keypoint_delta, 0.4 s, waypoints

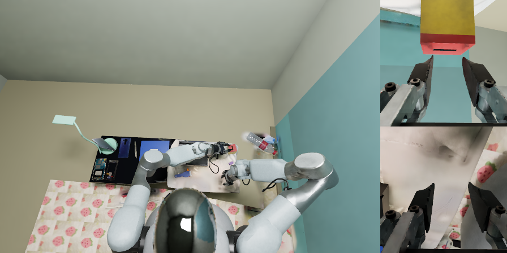R 200 1270 212, -20 98 -4, 17 0 -99, 37. L 279 1298 450, 82 52 25, -28 -2 96, 31. Camera 1376, -1 90 43, 100 1 0

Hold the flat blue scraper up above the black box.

R500500500499500505501500496 L464450491492507505506490502
